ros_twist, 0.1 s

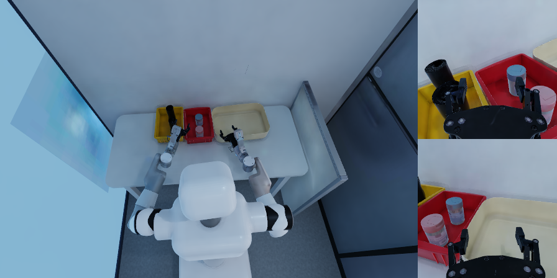R 552 -110 137, 93 36 -9, 37 -93 2, 70. L 588 158 166, 96 -29 -5, -30 -94 -19, 70. Camera -145 1 1220, 51 0 -86, -2 -100 -2

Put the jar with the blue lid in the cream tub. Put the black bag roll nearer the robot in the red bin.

right_twist: {linear: {x: 0.077, y: 0.113, z: -0.014}, angular: {x: -0.10, y: 0.29, z: -0.02}}
right_gripper: {position: 0.070}
left_twist: {linear: {x: -0.003, y: 0.033, z: 0.032}, angular: {x: -0.08, y: 0.31, z: 0.24}}
left_gripper: {position: 0.070}
